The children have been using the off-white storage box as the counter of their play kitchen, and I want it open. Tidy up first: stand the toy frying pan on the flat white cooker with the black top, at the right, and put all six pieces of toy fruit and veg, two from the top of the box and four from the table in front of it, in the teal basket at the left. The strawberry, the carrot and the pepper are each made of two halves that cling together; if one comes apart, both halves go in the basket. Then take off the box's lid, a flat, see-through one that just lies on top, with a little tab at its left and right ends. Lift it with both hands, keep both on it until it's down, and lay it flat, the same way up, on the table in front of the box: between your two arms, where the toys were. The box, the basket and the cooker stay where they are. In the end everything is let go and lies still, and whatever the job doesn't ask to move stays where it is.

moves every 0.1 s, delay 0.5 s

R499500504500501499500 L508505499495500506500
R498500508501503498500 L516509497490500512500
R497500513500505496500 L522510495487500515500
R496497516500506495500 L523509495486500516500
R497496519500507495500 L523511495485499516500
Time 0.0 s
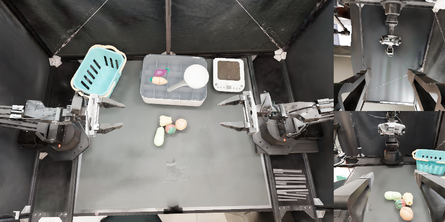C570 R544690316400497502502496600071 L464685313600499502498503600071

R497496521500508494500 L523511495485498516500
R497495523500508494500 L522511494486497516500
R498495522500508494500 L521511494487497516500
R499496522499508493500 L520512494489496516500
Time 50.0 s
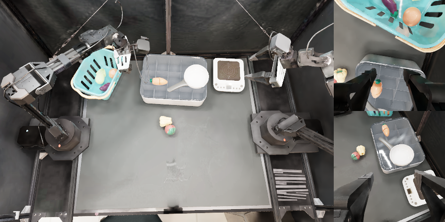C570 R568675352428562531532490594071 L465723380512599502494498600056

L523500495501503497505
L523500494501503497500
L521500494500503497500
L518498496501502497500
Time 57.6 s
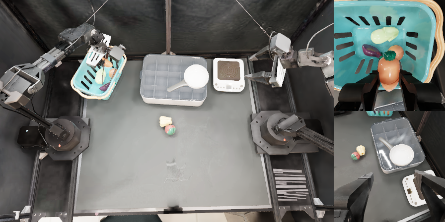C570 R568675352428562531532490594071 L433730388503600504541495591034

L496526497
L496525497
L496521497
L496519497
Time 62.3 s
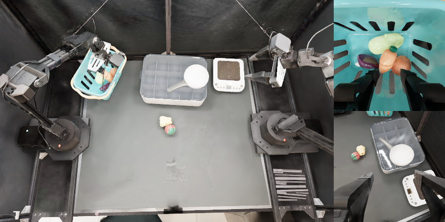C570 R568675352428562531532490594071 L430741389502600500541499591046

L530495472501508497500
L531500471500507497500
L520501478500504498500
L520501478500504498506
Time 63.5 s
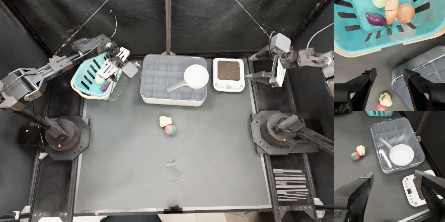C570 R568675352428562531532490594071 L453726367507600497562498578056

L523507476499504498505
L528507471499506498500
L522504478500505498500
L523504479500505498500
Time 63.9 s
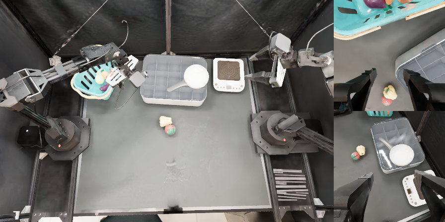C570 R568675352428562531532490594071 L461728359508600495567498574056

L527505477500505498500
L531507473499506498500
L523503479499505498500
L522504480500504497505
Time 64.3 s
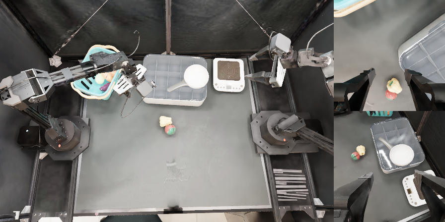C570 R568675352428562531532490594071 L468731350509599493572499570060

L526506478500504497505
L531508472499506497500
L524504479500505497500
L522505479500505497500
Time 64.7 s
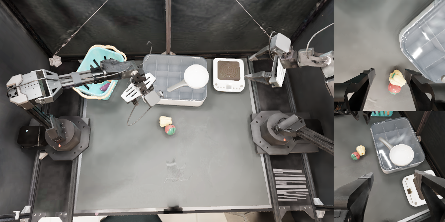C570 R568675352428562531532490594071 L476734342509599491576499565060

L526507478499505497500
L529509474499506497500
L523505479499504497500
L520503482500504497506
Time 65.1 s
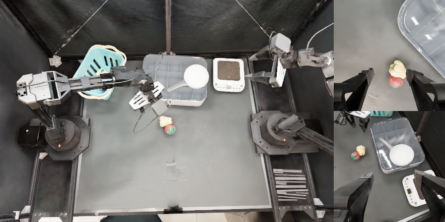C570 R568675352428562531532490594071 L484738335510599489580499560065

L518503485500503497506
L516503485500503498500
L514501487500502498500
L513500490500502498500
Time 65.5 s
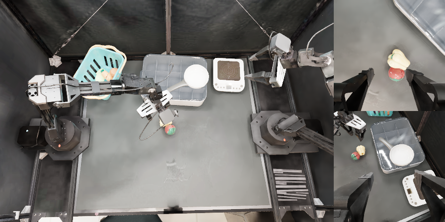C570 R568675352428562531532490594071 L491742328510599487584499555065

L512498491500501497500
L510498492500501497500
L509497493
L510497492500502498500
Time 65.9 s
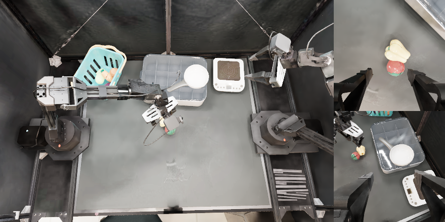C570 R568675352428562531532490594071 L496745323510599486586498551070

L509497492
L507496494
L505494496
L504494497
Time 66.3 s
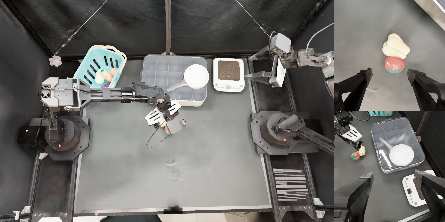C570 R568675352428562531532490594071 L499747321510598486587498550070

L504494497
L504493498
L503493498
L502495498
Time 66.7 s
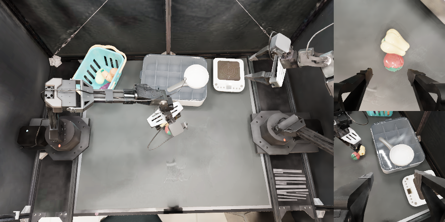C570 R568675352428562531532490594071 L501748319510598486587498549070

L502495498
L501495499
L501496500
L501496500
L501496501
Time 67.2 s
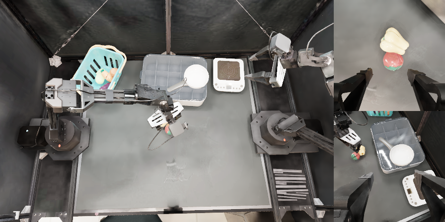C570 R568675352428562531532490594071 L501748319511598486587498548070

L501497500
hold
hold
hold
hold
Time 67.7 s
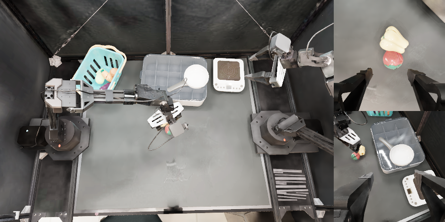C570 R568675352428562531532490594071 L501747318511598486587497548070

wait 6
L502514500
L504526498
L504536497
L501543495
L499540496
L498536497
L497529497
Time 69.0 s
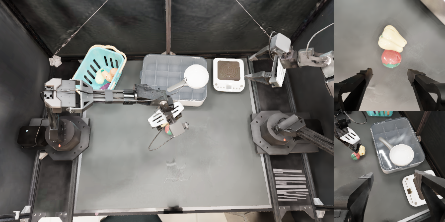C570 R568675352428562531532490594071 L503747319513598486587495549070

L496525498
L495519498
L494515498
L493512498
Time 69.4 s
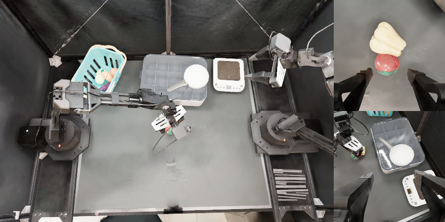C570 R568675352428562531532490594071 L506757318515598486587494549070

L494512498
L495509499499501502495
L497505500499501501495
L498502501500500500492
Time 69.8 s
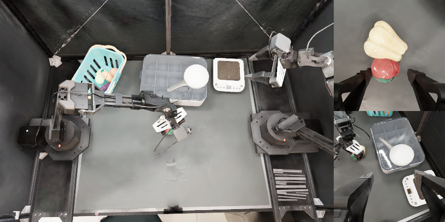C570 R568675352428562531532490594071 L507761317515598486587494550070

L499501501500500500492
L500500501500500500492
L500500501500500500492
L500500501500500500492
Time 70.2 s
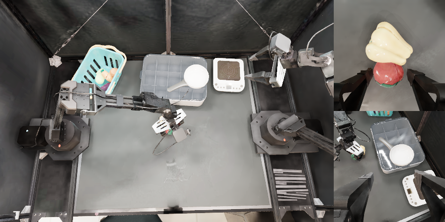C570 R568675352428562531532490594071 L505763317513598485587496548067

L500499501500500500492
L500499501500500500492
L500500500500500500492
L501499500500500500492
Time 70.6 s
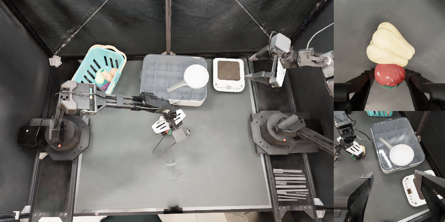C570 R568675352428562531532490594071 L505764317512598485588496548056

L500500501500500500495
L500500501500500500506
L500489501
L499479501
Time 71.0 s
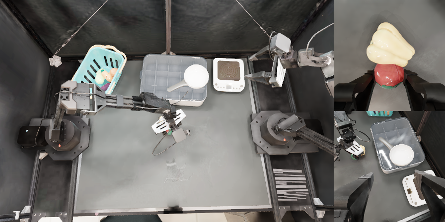C570 R568675352428562531532490594071 L505764317512598485588496548048

L496461505501497500500
L496444509502496498500
L492434514502494498500
L490430515502494498500
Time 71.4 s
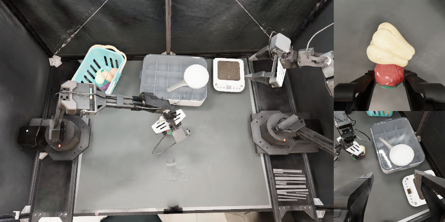C570 R568675352428562531532490594071 L505764316512598485588497548047

L482434521503494498500
L475440526503494499500
L472455527502493499500
L470468527502493500500
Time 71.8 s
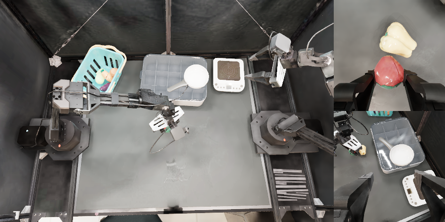C570 R568675352428562531532490594071 L501753317509599486587499550047

L469476526502494500500
L479485517501496500500
L478489518501497500500
L474491521502497501500
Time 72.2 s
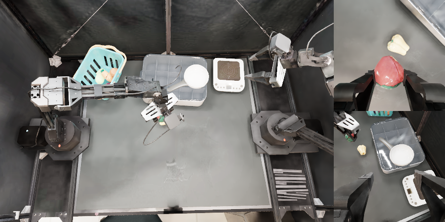C570 R568675352428562531532490594071 L494733324509599489584498555047

L468490526502495501500
L478493519501496500500
L477495518501497500500
L473497521501497501500
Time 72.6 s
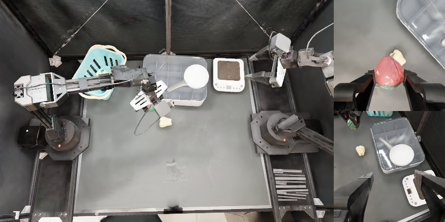C570 R568675352428562531532490594071 L485726332509599491580498560047

L467497525501496501500
L477497519501497500500
L477498519501497500500
L473498520501497501500
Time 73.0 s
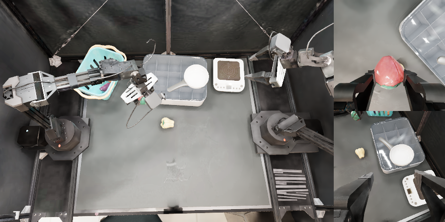C570 R568675352428562531532490594071 L477724339509599493578498563047

L467498526502496501500
L477499519501496501500
L477499518501497501500
L473499520501497501500
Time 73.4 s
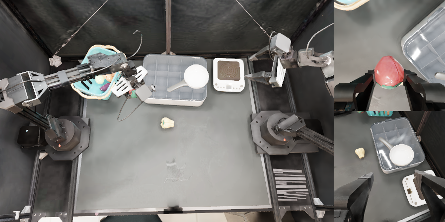C570 R568675352428562531532490594071 L467723346508600494576498565047

L467498525501496501500
L476500519501496501500
L476500518501497501500
L473500520501497501500
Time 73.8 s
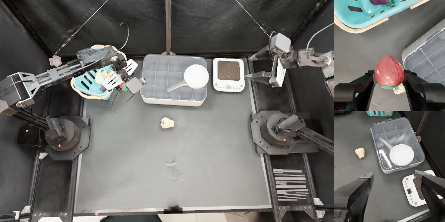C570 R568675352428562531532490594071 L458722353507600496573497568047

L467499525501496502500
L477500518500496501500
L477500517500497501500
L473500520501497501500
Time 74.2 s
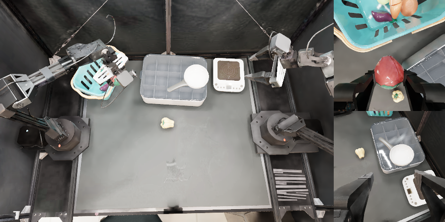C570 R568675352428562531532490594071 L449722360507600498571497570047

L467499525501495501500
L476500518501496501500
L477503517500497502500
L474505520501497501500
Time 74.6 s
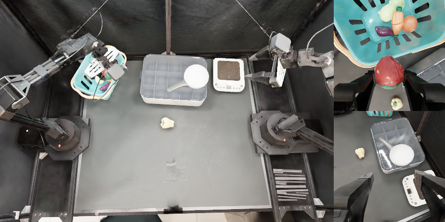C570 R568675352428562531532490594071 L440721367506600499569496572047

L468507525501495502500
L477506518500496502500
L484518513
L486529513500499501500
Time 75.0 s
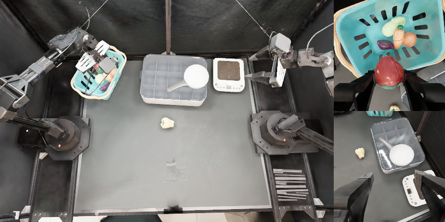C570 R568675352428562531532490594071 L431721374505600501567496574047

L483537514
L487542510
L493545504
L497544501
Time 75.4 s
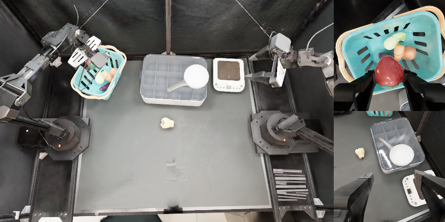C570 R568675352428562531532490594071 L422722380503600502564496577047

L498532500
L497528500
L497526499
L498525499
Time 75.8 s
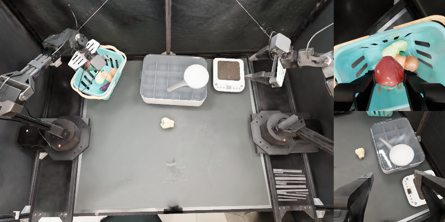C570 R568675352428562531532490594071 L418733384503600503564495577047

L498522499
L498518498
L498515498
L497514498
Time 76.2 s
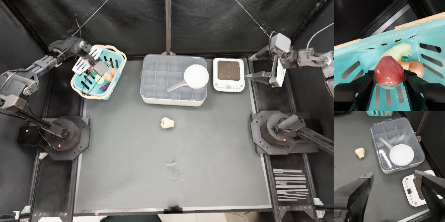C570 R568675352428562531532490594071 L418744384503600503564495577047

L497514498
L497514498
L497514499
L498510498
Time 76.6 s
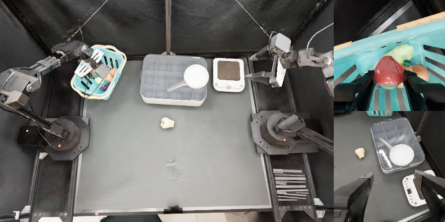C570 R568675352428562531532490594071 L418749384503600504564495577047

L498507498
L498507498
L497507498
L497507498
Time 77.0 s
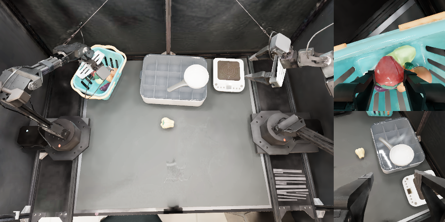C570 R568675352428562531532490594071 L418753384503600504564495577047

L497506498
L498506497
L498506498
L497506498
L498506498
L497506498
L497506498
L497506498
L498506498
L498506498
L499503499
L499500500
L500500499498499501514
L500501501499499500512
L501500502500499500507
L501500502
hold
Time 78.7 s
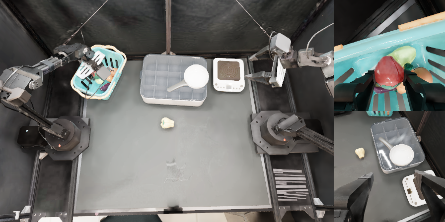C570 R568675352428562531532490594071 L418753384503600504564495577047

hold
L501485502
L501470502
L500452501
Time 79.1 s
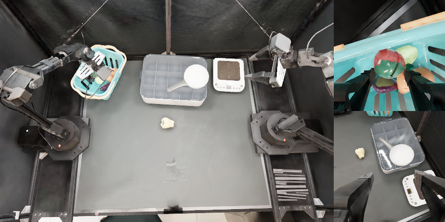C570 R568675352428562531532490594071 L418753384503600502564496577058

L500440501
L502435499501495499500
L504434497500489498500
L516454488500487497500
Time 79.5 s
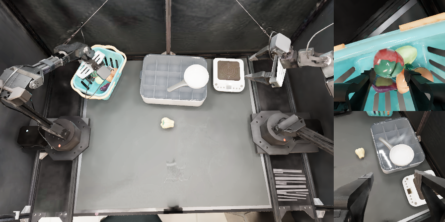C570 R568675352428562531532490594071 L418751384502600502563497578058

L527474479500487497500
L532488477500490497500
L533494476501491497500
L532501475501491497500
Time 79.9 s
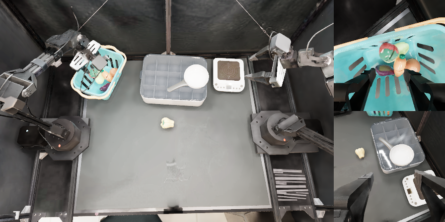C570 R568675352428562531532490594071 L418732384503600501559497581058

L533506472500491497500
L522504480500495498500
L522505480500495498505
L525507477500493498505
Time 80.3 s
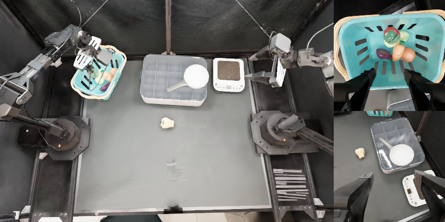C570 R568675352428562531532490594071 L427724379505600502544496590058

L532508473500492498500
L523505480500496498500
L522506480499495499500
L524508479499492499500
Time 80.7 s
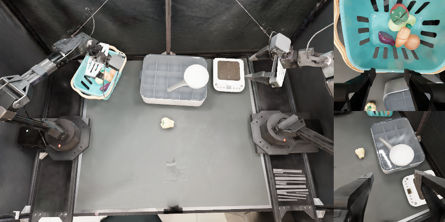C570 R568675352428562531532490594071 L437725372508600503534495594059

L531510472499492498500
L522508480500496499500
L521509481499495499500
L524510478499492499500
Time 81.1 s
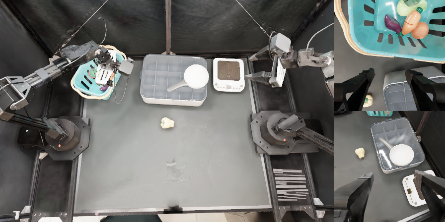C570 R568675352428562531532490594071 L447726366510599504525494597063

L530511473499492499500
L522508480500496499500
L522508482500495499500
L527509481500493498500
